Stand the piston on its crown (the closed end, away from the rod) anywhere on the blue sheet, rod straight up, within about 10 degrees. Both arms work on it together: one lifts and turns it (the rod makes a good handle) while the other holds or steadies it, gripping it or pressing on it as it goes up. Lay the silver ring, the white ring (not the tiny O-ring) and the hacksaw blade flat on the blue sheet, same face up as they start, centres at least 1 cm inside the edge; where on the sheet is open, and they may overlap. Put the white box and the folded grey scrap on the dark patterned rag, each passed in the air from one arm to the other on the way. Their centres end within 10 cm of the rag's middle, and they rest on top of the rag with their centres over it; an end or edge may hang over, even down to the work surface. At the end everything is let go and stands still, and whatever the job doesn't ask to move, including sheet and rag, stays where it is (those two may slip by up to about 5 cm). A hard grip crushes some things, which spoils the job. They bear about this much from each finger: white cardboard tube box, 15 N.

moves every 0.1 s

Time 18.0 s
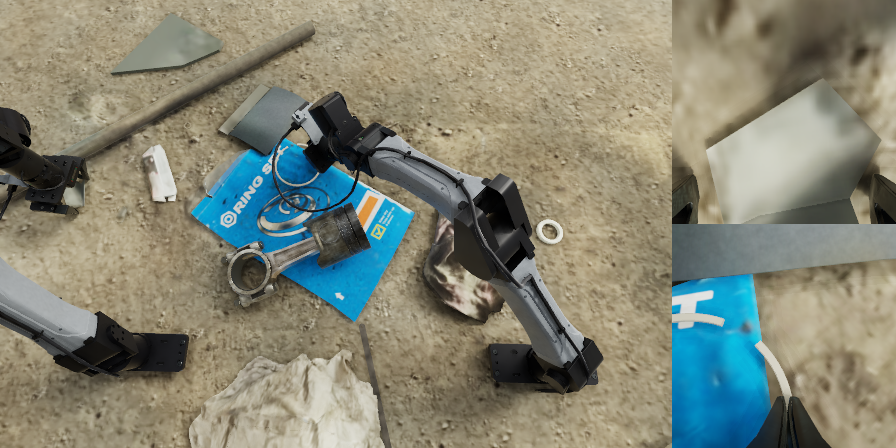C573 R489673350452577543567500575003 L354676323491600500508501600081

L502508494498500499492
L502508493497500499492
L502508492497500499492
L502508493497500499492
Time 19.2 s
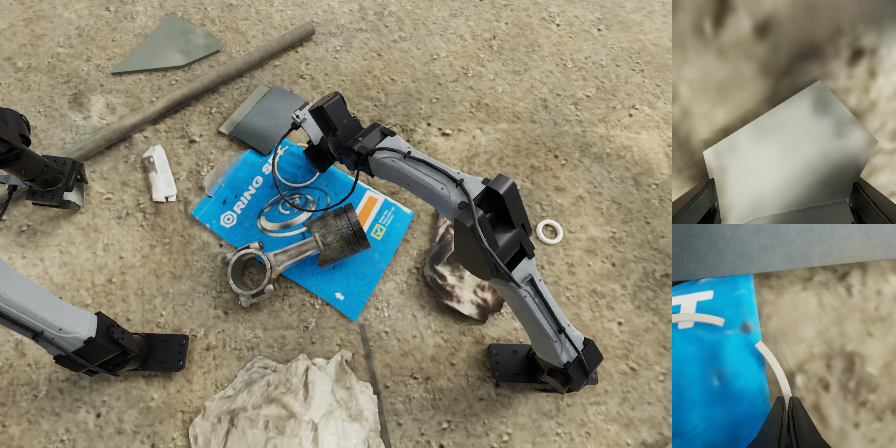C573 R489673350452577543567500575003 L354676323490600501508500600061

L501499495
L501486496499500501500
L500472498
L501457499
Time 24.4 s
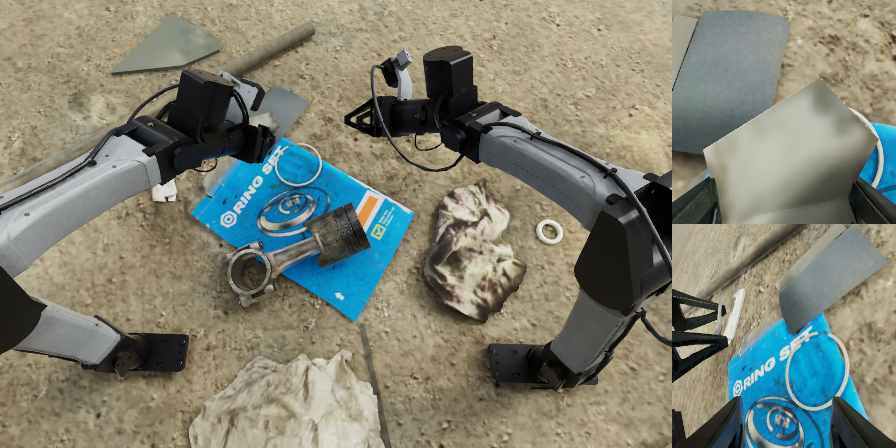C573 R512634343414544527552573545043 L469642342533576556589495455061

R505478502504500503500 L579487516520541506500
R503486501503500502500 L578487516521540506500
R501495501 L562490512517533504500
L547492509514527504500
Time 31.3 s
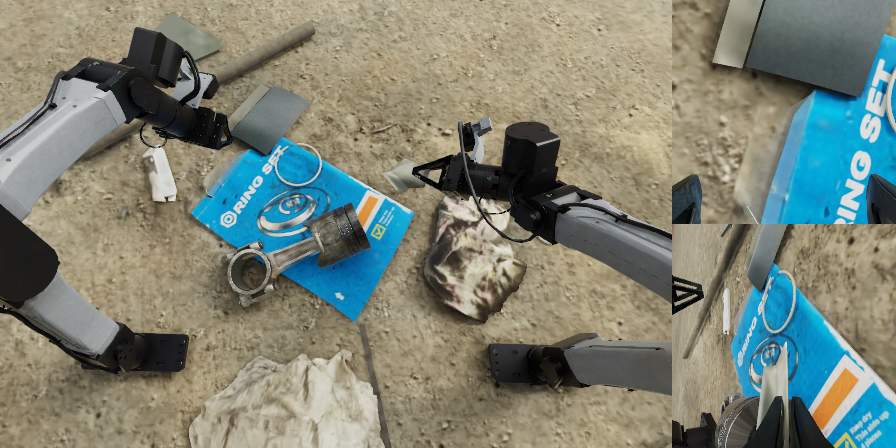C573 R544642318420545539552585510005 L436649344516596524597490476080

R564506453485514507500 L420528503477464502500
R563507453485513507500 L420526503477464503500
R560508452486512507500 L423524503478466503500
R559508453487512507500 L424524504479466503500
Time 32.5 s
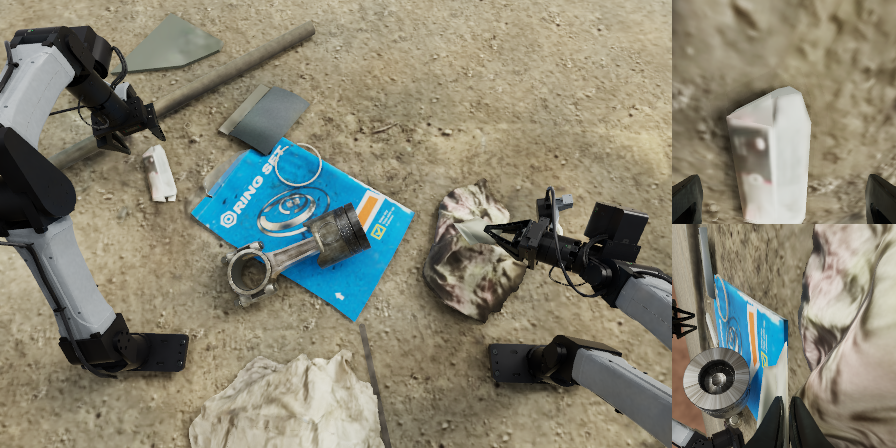C573 R578657295426548547542588476005 L396662348507599490593497537079

R497511493497501501500 L497500495
R497507492496500501500 L498500496
R498505493497500501500 L499500497
R498505493497501501500 L500500497
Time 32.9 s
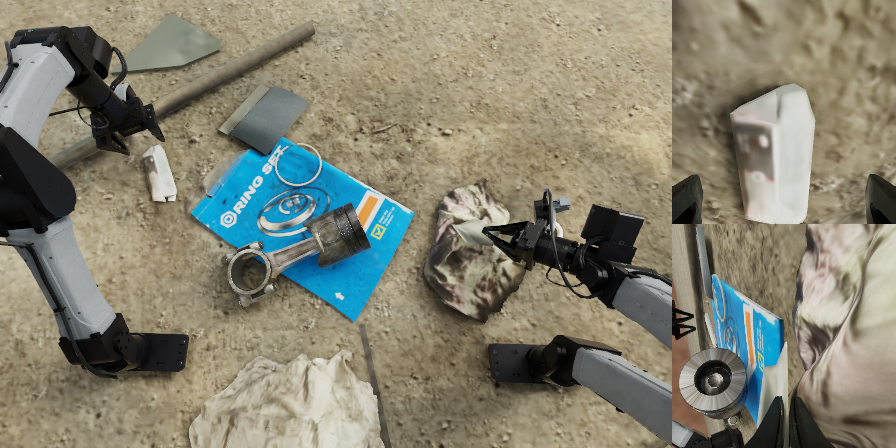C573 R578658295426548547541588475005 L396662348506599490592498538079

R498504494 L500500497
R498504494 L500500498
R499502495 L500500498
R500501497
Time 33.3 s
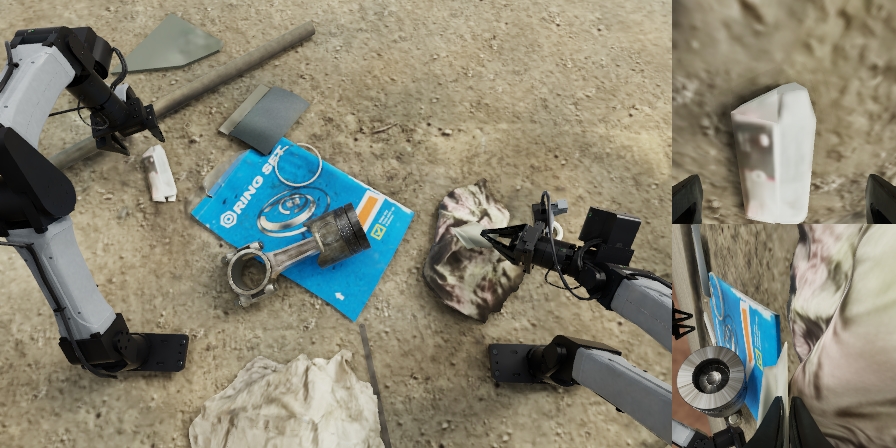C573 R578659293426548546540588473005 L396662348506599489592498538079

hold
hold
hold
hold
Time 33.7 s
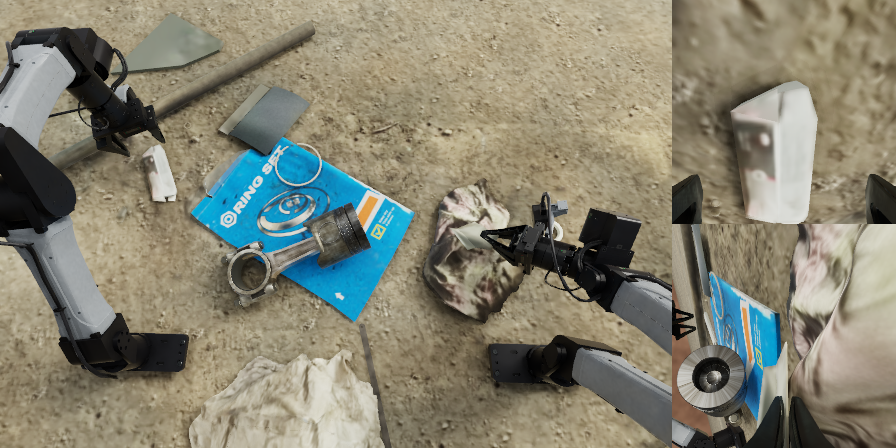C573 R578659293426548546540588473005 L396663347506599489592498538079

hold
hold
R500500501500500500514
R500500501500500500514
R500500501500500500507
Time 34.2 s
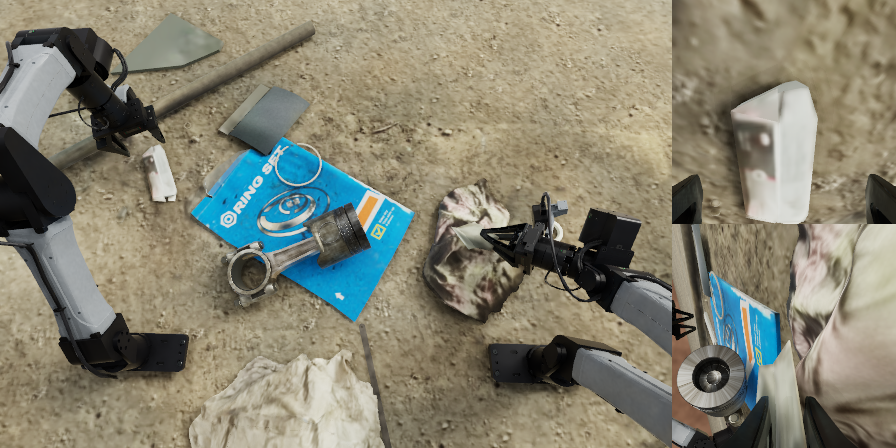C573 R578659293426548546540588473018 L396663347506599489592498538079

hold
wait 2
R504497498
R508495495
R517487492
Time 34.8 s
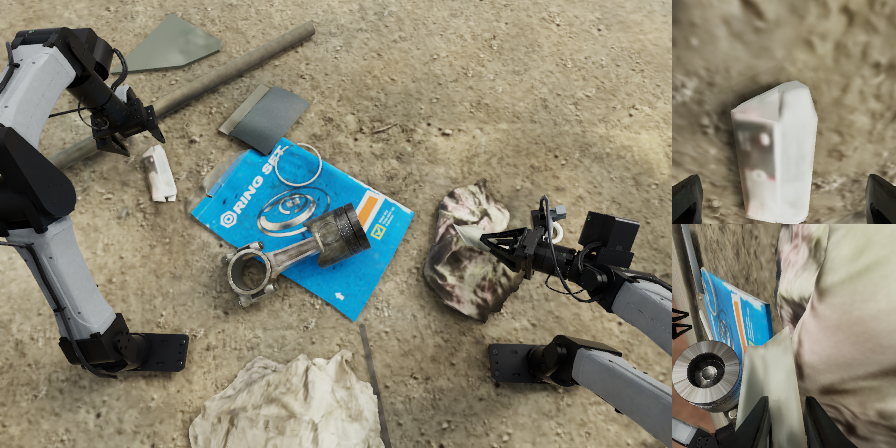C573 R578660290425550544540586469018 L396663347506599489592498538079

R526477493506499499500
R528465495510496498500
R527459496513494497500
R512460495509487493500
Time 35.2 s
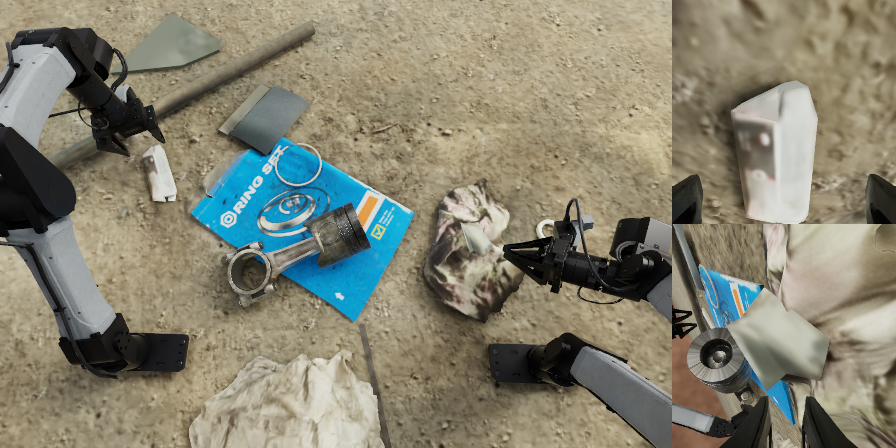C573 R586653283424553539537583458018 L396663347506599489592498538079

R497465493503482489500
R478477488492477483505
R465489481482475477506
R459497472477477470507
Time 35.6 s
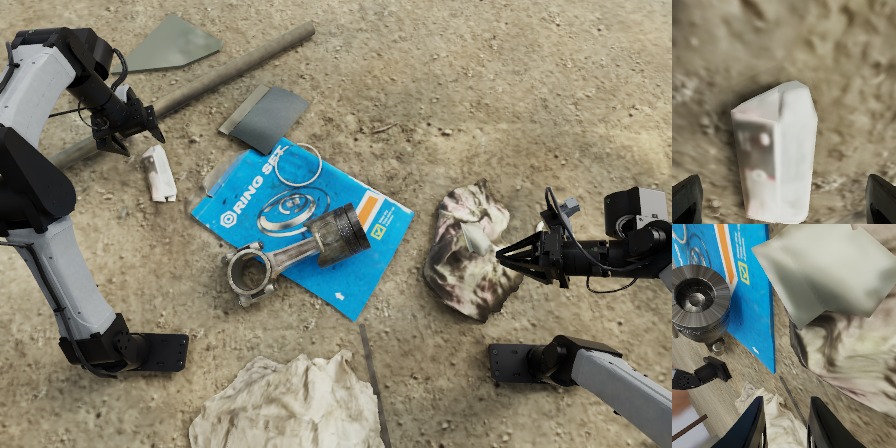C573 R575645277426567509561572466024 L396663347506599489592498538079

R460502466476482464500
R463506460483487458505
R466509458489491454500
R469511458502494452506
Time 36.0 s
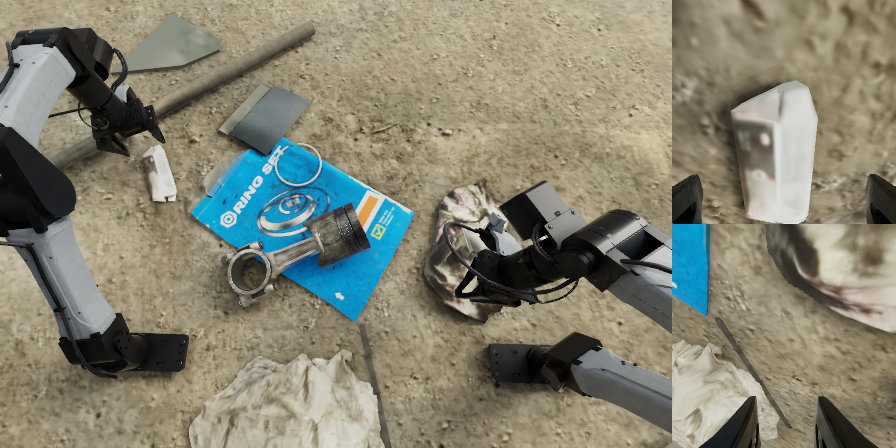C573 R558646259461589477592536482031 L396663347506599489592498538079

R470513460513496453505
R466515465526498460506
R461517470537498467500
R455518475545498480500
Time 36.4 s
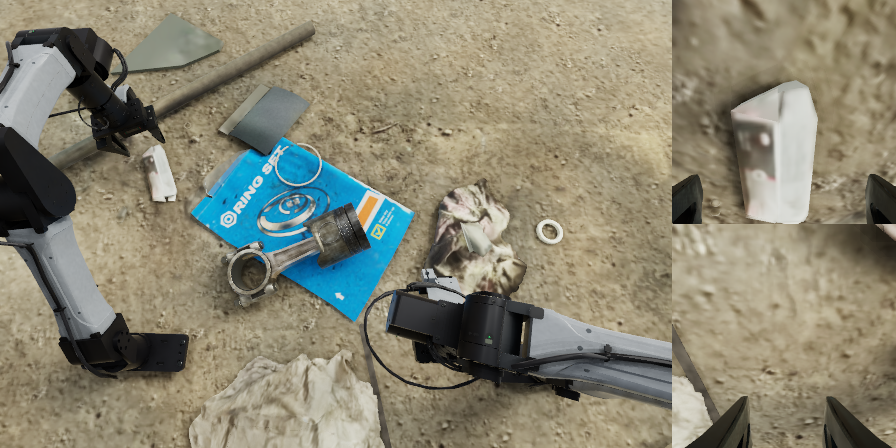C573 R544653239504600493600496506037 L396663347506599489592498538079

R449518478550496492500
R447517482549494506500
R444517484547491516500
R456510492538493517500
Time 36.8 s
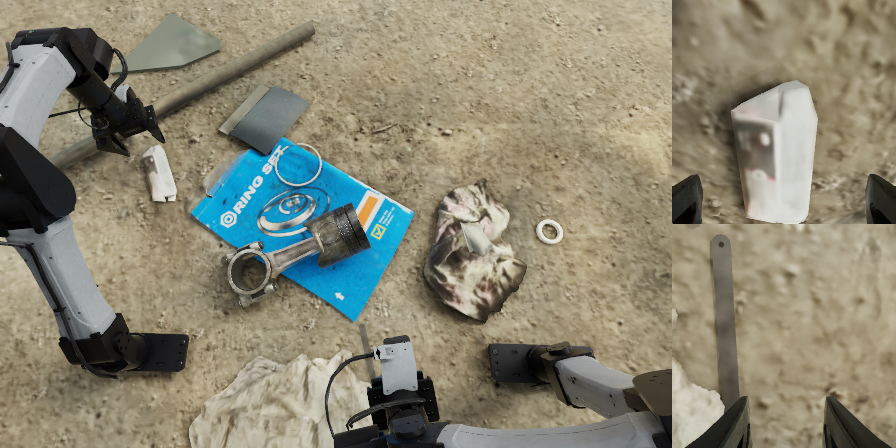C573 R529663226501593536598492518037 L396663347506599489592498538079

R465504499530495516500
R476496507520499512500
R484492509513500508500
R489492509509501505500
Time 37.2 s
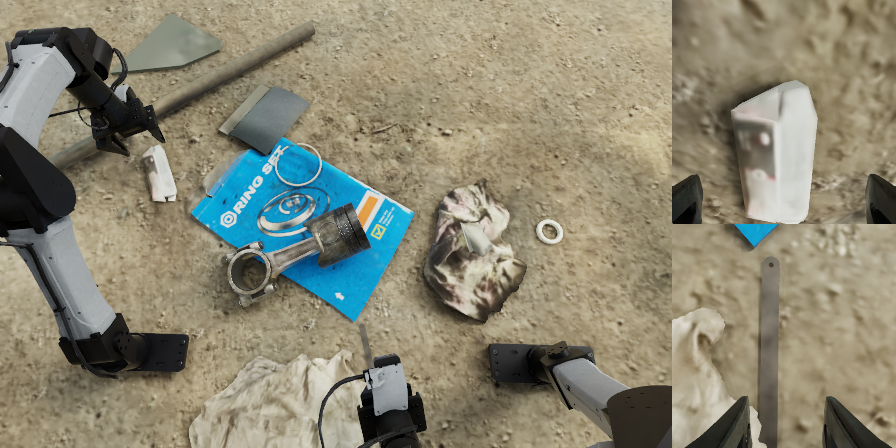C573 R524664225492586551598497521037 L396662347506599489592498538079

R491493506506501504500
R492495504505500503500
R492496503504500503500
R494497503503500502500
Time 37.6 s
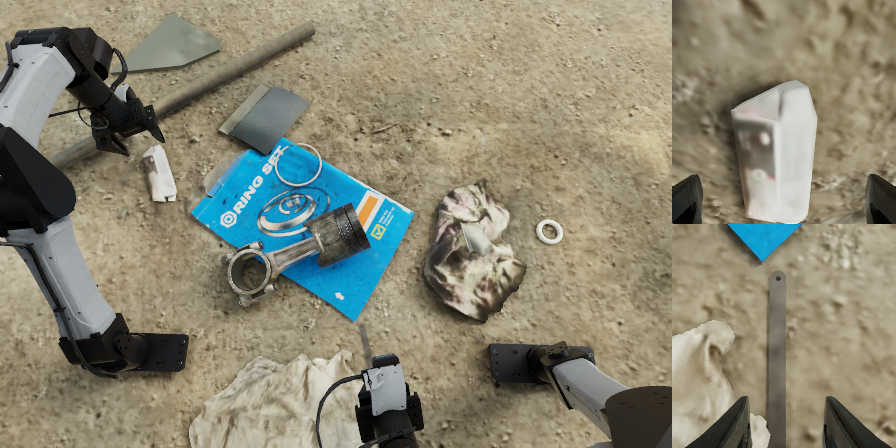C573 R522663226490583554598499520037 L396662347506599489592498538079

R497498502
R498499501
hold
hold
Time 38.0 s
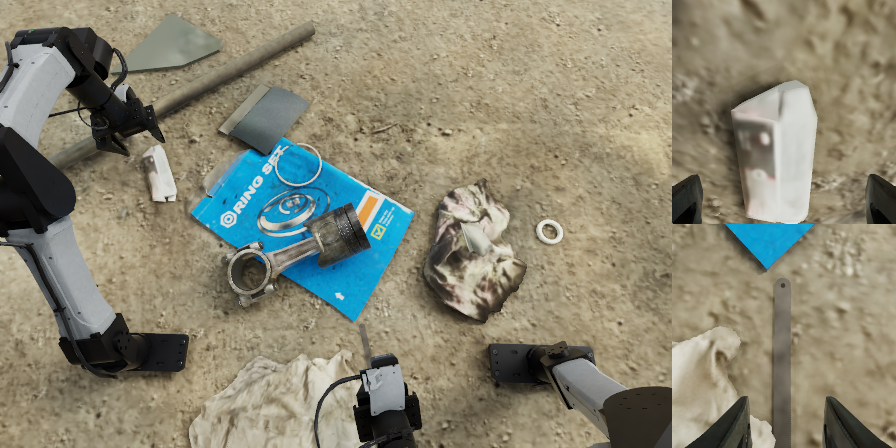C573 R521663227489582555598499520037 L396662347506599489592498538079

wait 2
R500505501
R499509502
R499519505
R501528510
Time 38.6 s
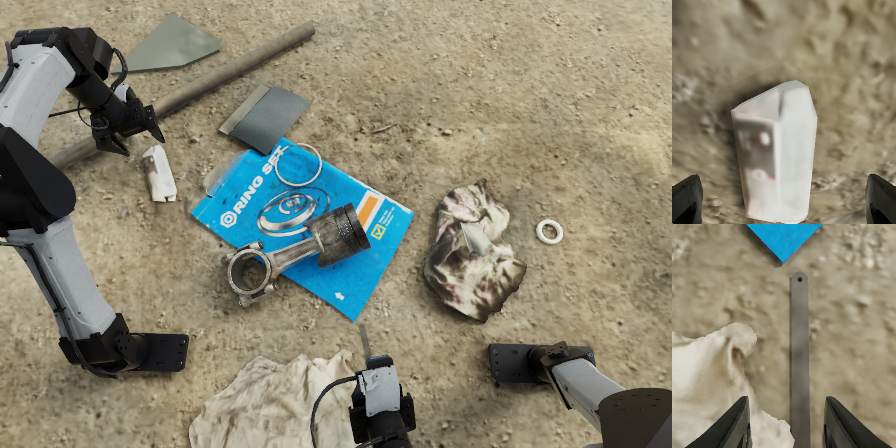C573 R518665226485583554598504520037 L396662347506599489592498538079

R506533513501501495500
R509533515502501493500
R510527514501501494500
R512523511500500494500
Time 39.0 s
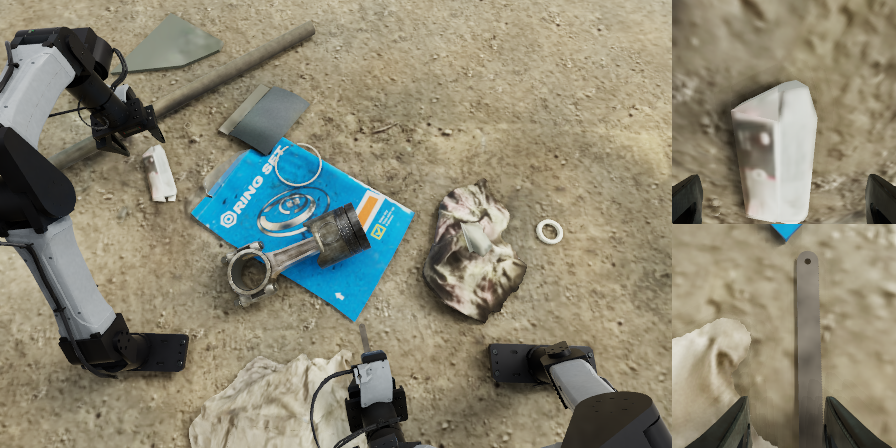C573 R518674227487583555598503520037 L396662347506599489592498538079

R513516509499500494500
R513514507499500493500
R512511506499500494500
R511509506499500495500
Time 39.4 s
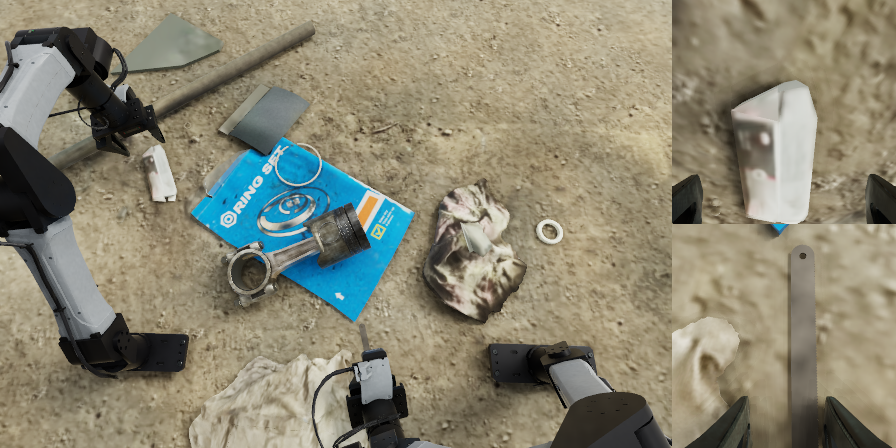C573 R519676228488583555598501520037 L396662347506599489592498538079

R510508506498500495500
R510507505498500495500
R510507505498501495500
R510507505498501496500
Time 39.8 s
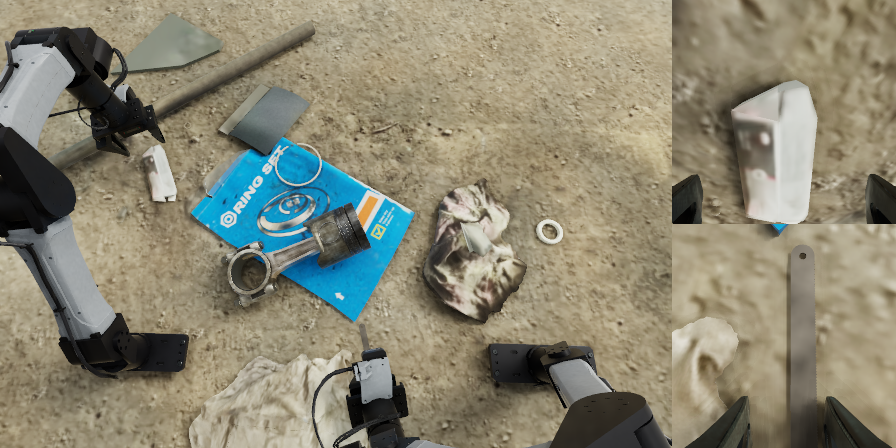C573 R519676228488583555598501521037 L396662347506599489592498538079

R510507505499501496463
R510507505499501496463
R510507504498501496488
R510507504498501496489
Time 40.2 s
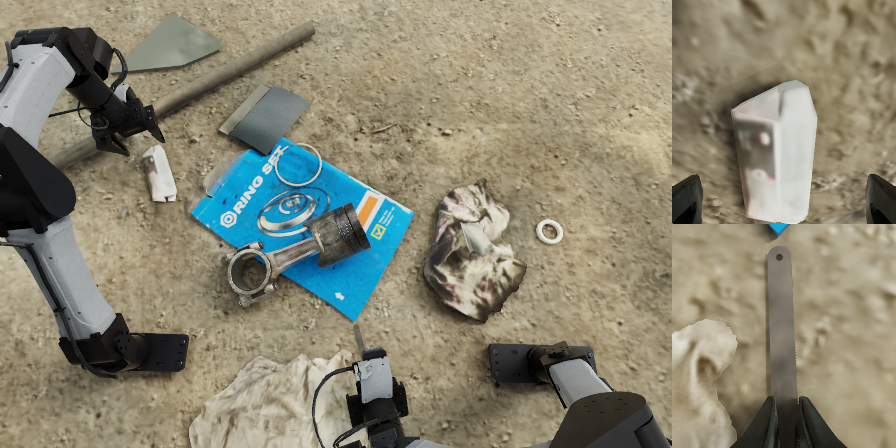C573 R519676228488583555598501521012 L396662347506599489592498538079

R509507504498501496489
R509507504498501496489
R510507504498501496490
R510507504498501496490
R510507504498501496490
R510507504498501496490
R509507504498501496490
R509507504498501496490
R509507503498501496490
R510507504498501496490
R512504505499501497490
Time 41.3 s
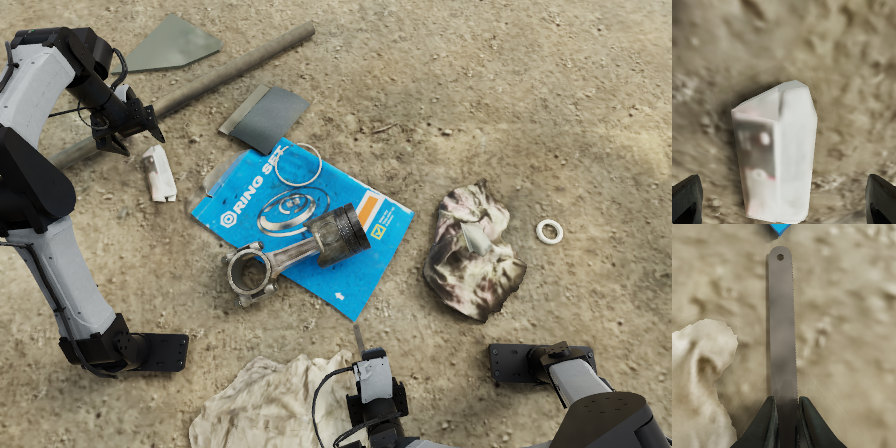C573 R519676228488583555598500521012 L396662347506599489592498538079

R514502506499501497490
R518489504500501498490
R519477502
R512458499
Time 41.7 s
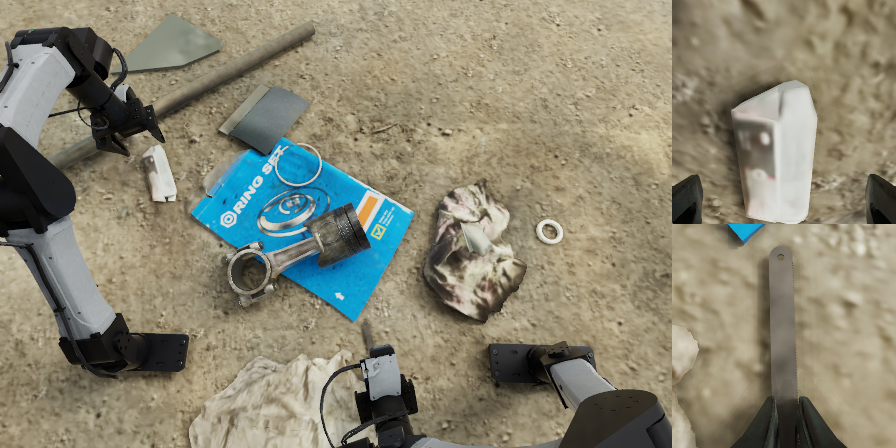C573 R525674230493582557598494521012 L396662347506599489592498538079

R500442496498499504490
R487430507497497505490
R480425518496494505490
R478425534496490502490
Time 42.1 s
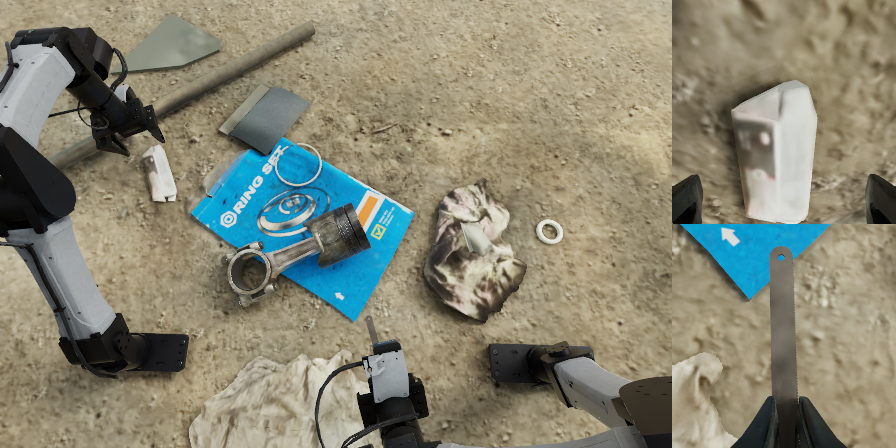C573 R524658232493583556597494522012 L396662347506599489592498538079

R478426544497487499490
R478431551496484497490
R478435554496481496490
R478442558495479496490
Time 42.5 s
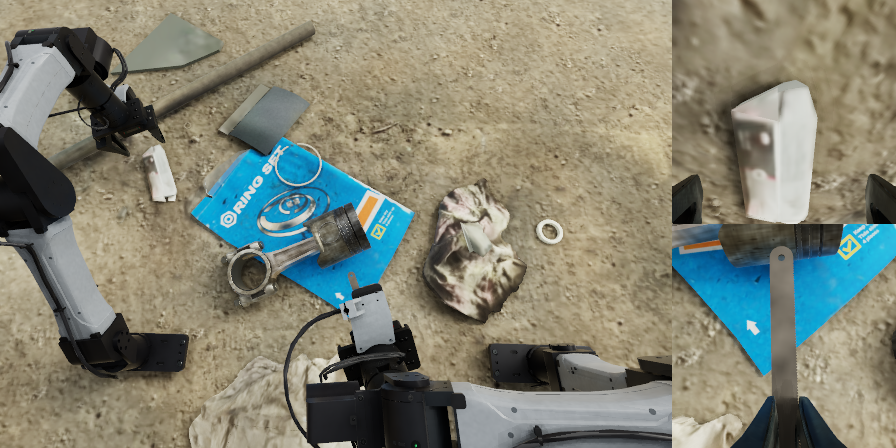C573 R516635253490585552595493531012 L396662347506599489592498538079

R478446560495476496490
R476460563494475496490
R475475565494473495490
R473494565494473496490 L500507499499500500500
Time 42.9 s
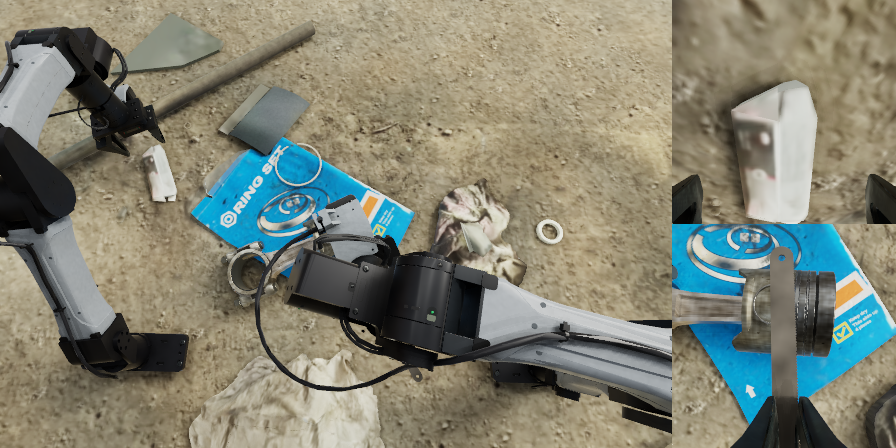C573 R509623278484588545589493546012 L396662347506599489592498538079

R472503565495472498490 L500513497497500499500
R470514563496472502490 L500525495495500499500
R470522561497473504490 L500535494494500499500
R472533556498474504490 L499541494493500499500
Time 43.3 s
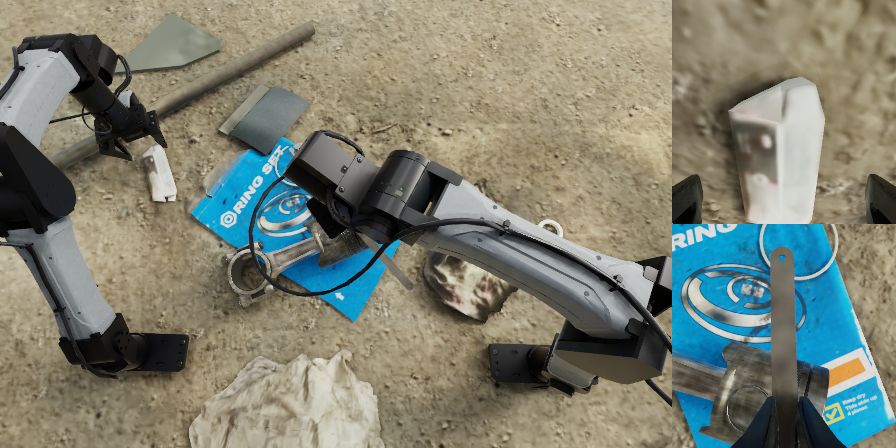C573 R502628300475589539579495561012 L396665346507599486592499538079

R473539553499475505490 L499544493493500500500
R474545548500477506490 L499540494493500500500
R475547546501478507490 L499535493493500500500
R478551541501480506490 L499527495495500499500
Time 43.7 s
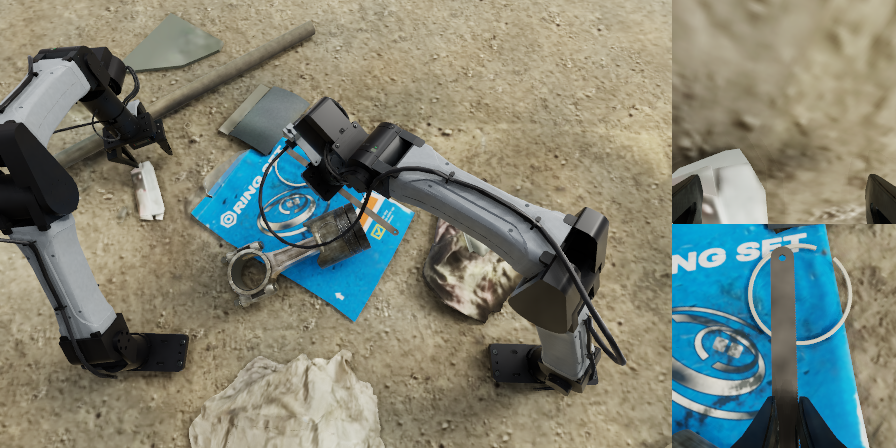C573 R495648323463586535566498575012 L396672345507598484592500538079

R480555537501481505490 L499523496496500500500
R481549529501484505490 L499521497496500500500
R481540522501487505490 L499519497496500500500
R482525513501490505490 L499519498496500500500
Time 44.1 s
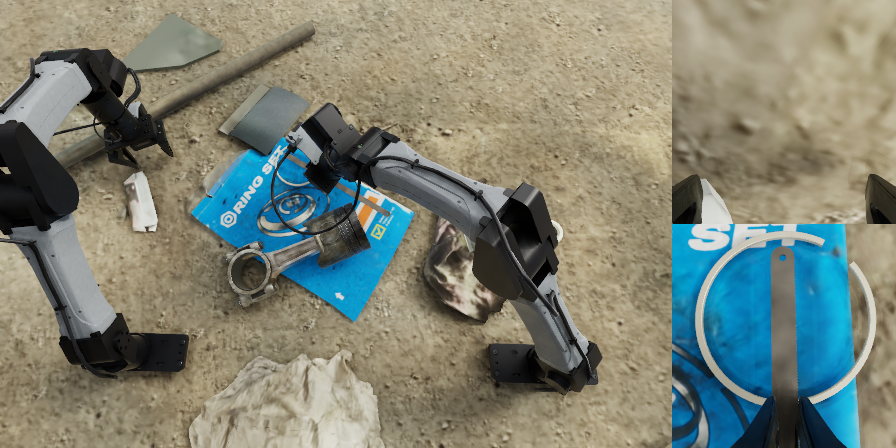C573 R491669333458586530557499582012 L396673344507598483592500538079

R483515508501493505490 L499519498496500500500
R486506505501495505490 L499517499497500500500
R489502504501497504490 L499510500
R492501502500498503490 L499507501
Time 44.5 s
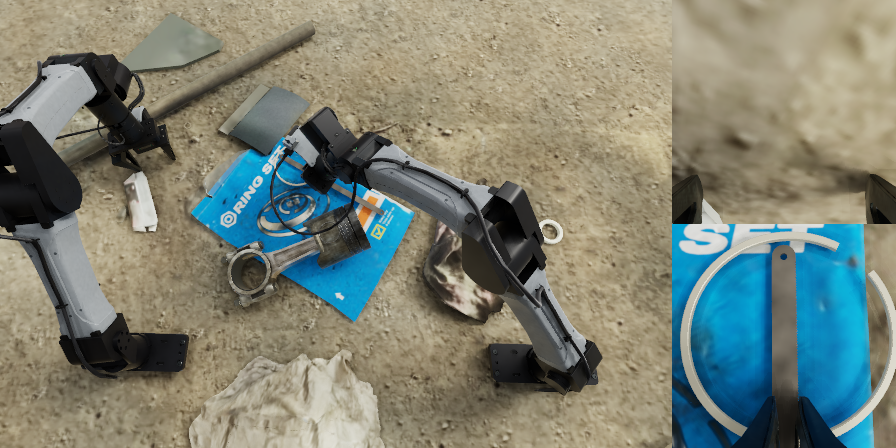C573 R489672335455584530554499584012 L396676343507598481592501538079

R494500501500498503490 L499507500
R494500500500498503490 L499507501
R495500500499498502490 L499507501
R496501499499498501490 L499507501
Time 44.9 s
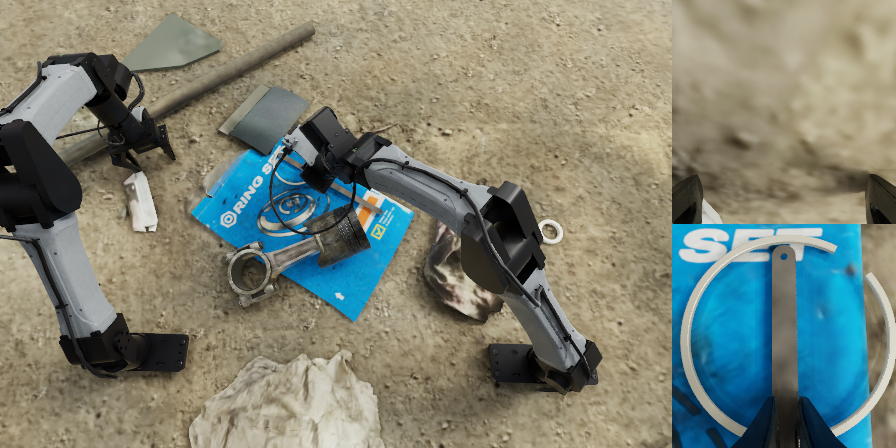C573 R488672335454584530554499584012 L396676343507598481592501538079

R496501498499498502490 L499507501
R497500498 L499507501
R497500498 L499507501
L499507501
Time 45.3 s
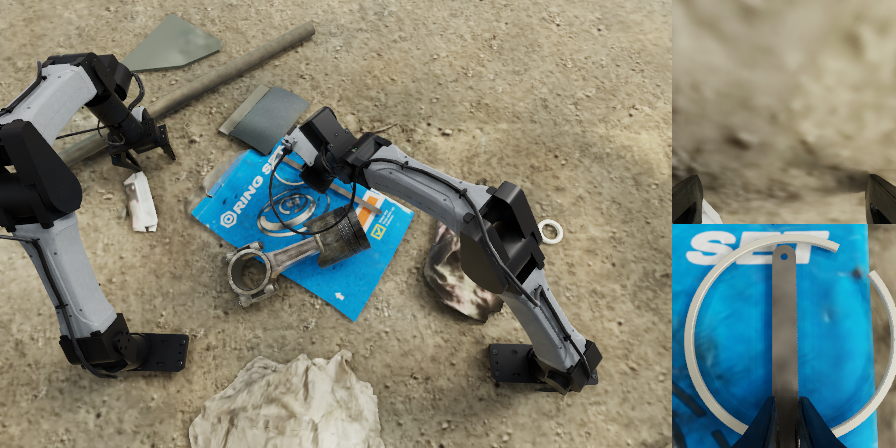C573 R487672335453583529553500585012 L396676343507598481592501538079

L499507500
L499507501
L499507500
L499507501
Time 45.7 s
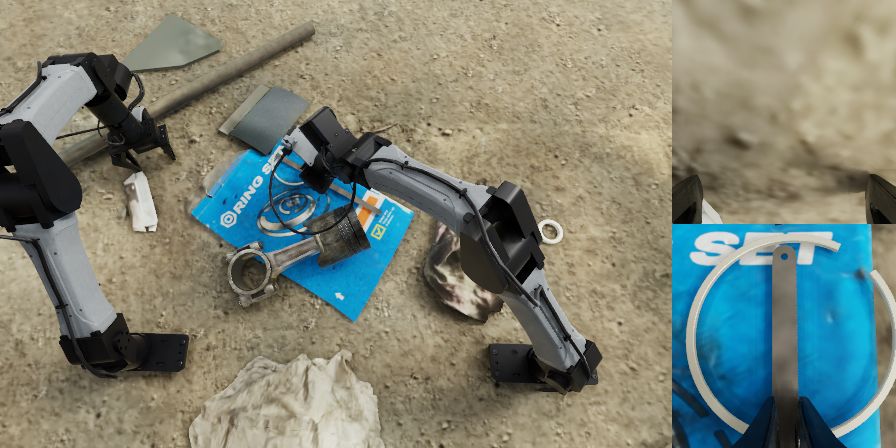C573 R487672335453583529553501585012 L396676343507598481592501538079

L499500501
L499492501
L497477498
L495463497
L488463485503501501500
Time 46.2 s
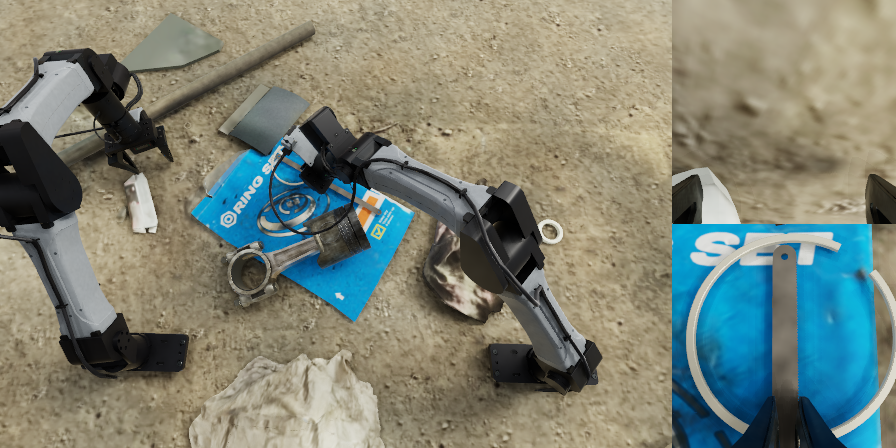C573 R487672335453583529552501585012 L396673341508597476592502538079

L480464476506501501500
L476472466506501501500
L476483464507502501500
L483501474505503501500
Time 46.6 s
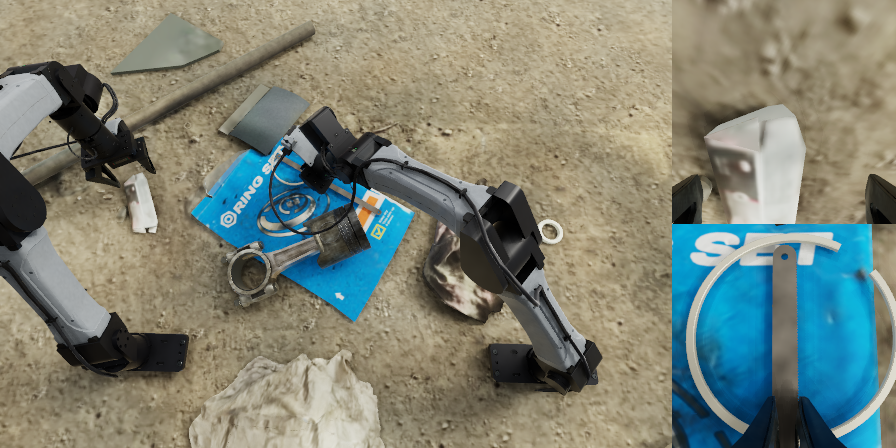C573 R487672335453583529552501585012 L389669329508597479592501539079

L491514483503503501500
L496517493502503501500
L499515495
L498509497
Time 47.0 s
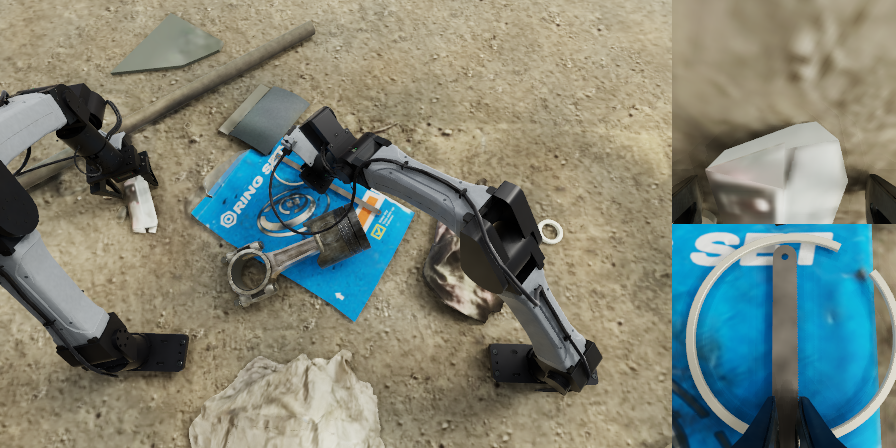C573 R487672335453583529552501585012 L388676327508598481593500538079

L499506496499501500500
L499506496
L499506496
L499506496
L499506496
L499506496
L499506496
L499506496
L499506496
R500500501500500499518 L499504497499501500495
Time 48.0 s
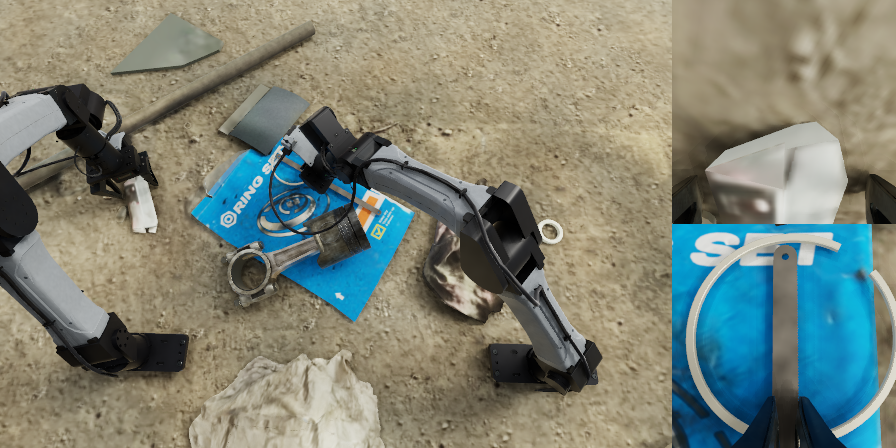C573 R487672335452583529552501585013 L388676327508598481593500538078

R501500501500500499518 L498503498500501500495
R503495499500500499513 L499503498500501500495
R505488498 L499503498499501500495
R508472492501501499500 L499503497499501500495
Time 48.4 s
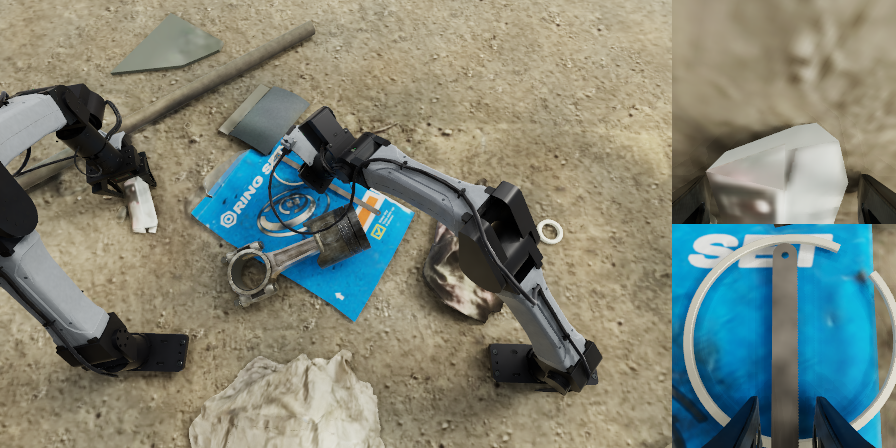C573 R487673335453583528552501585028 L388676327508598481593500538071

R511457487503501499500 L499503498499501500495
R511437476508504498516 L499503497499501500495
R508419469514506499516 L499503498499501500495
R504410459520509499524 L499503497499500500495
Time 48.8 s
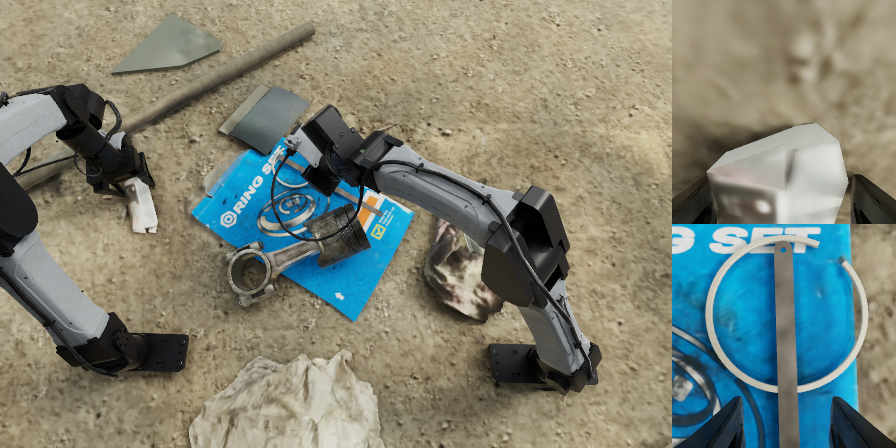C573 R491661329458584534555494583048 L388676327507598481593500537064

R502411450522511498518 L499503497499500500495
R506420447524513497524 L499503497499500500495
R513428448525516496516 L500503497499500500495
R518436450526518495513 L499498498499500500495
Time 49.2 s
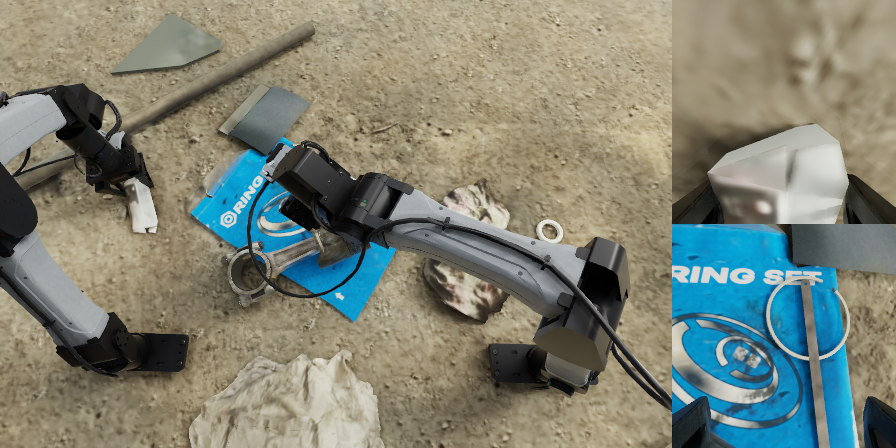C573 R489639310464576554559473576077 L388676327507598482593500537058

R520439451527520496507 L499492498499500500495
R520449463523518498500 L503480500500499500495
R520457474520516500500 L506467503501499499495
R519467490514512501500 L524457507506497498495
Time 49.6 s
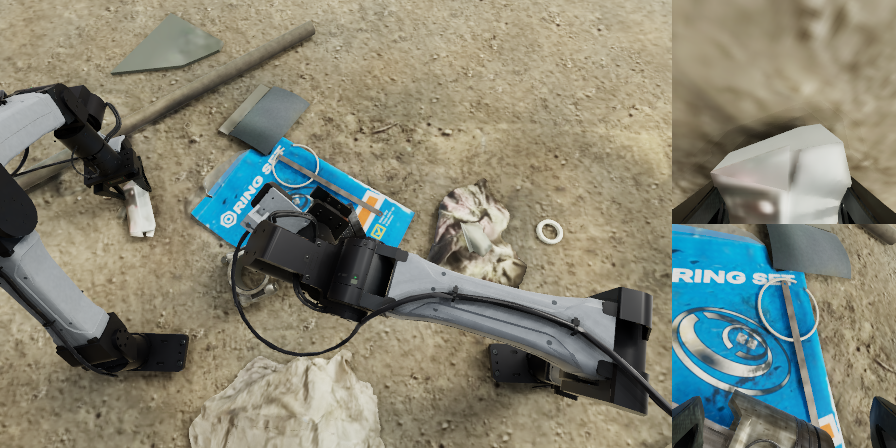C573 R490629296475565572564456563082 L389674324508597476593501537054

R517473498510509502500 L541451513511495496495
R513477500507506503500 L563446511513493493508
R510478497505504504500 L577445506513491490500
R509480496504503504500 L583449500511489488500
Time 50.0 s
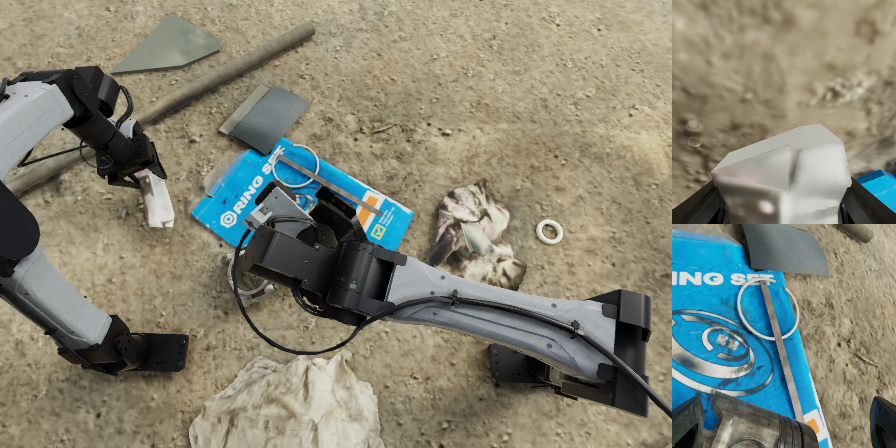C573 R492628297479562576567453557082 L406662326513598486592494538054

R508480495503502504500 L583452496509487487500
R507483495502502503500 L583454496509486487500
R504490496 L583453495509486487500
R502498498 L582452495509486486500
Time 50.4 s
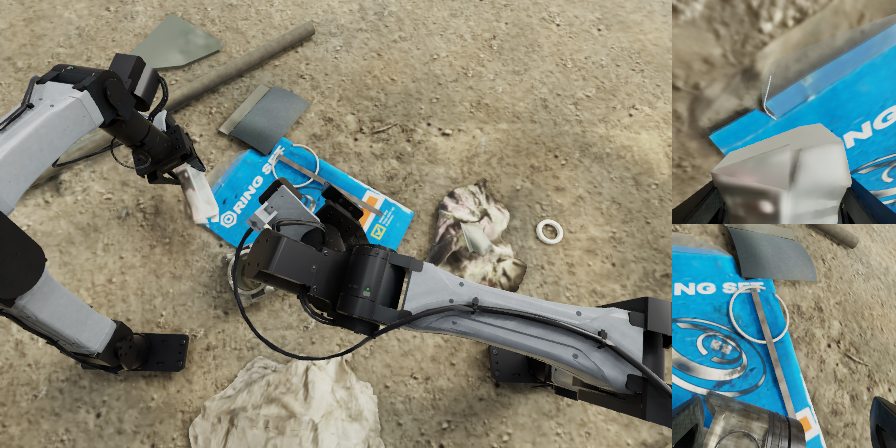C573 R494622296479559578570453555082 L429653325521598494589483543054

L581451494508486486500
R500502500 L581450494508486485500
R500502500 L581448496508486485500
R500502500 L579443498509486485500
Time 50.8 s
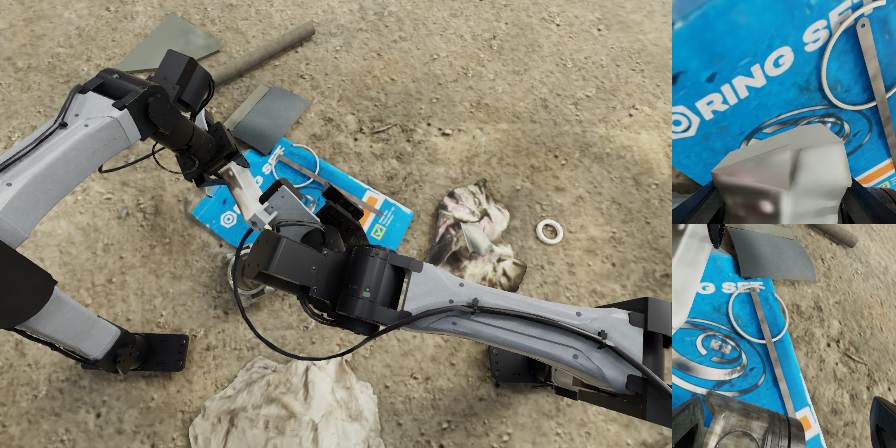C573 R494622296479559578570453554082 L458644322532595503582471549054

L576442498509486485500
L560448499508488487500
L544457499506489489500
L524468501504491492500
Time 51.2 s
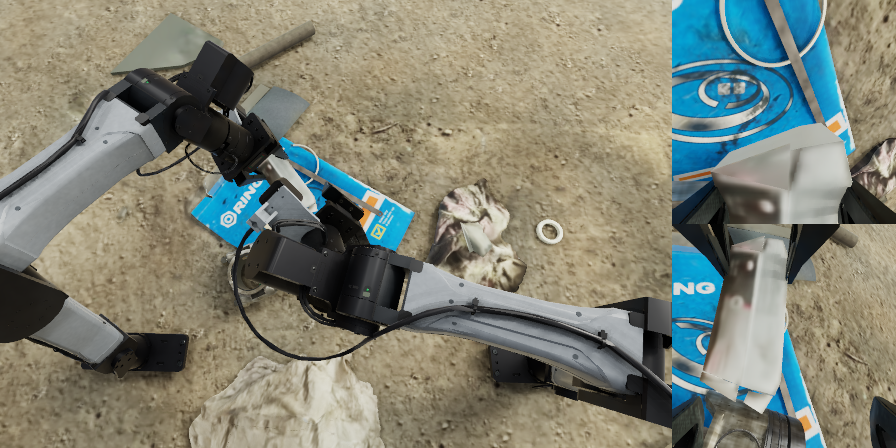C573 R494622296479559578570453554082 L476634321541591511575460553054

L512475503503494495500
L507478503503496496500
L506479503504498496500
L505482501503498497500
